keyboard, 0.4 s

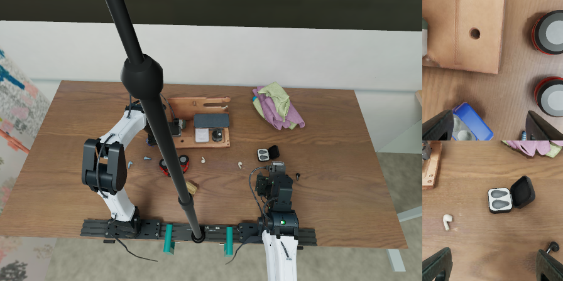R 231 854 338, 6 56 83, 100 -2 -6, 63. L -185 887 514, 22 96 15, 11 13 -99, 55. Camera 1001, 1 87 49, 100 -1 0

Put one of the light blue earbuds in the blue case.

L> a92 f32 s37 k7 l4 x12
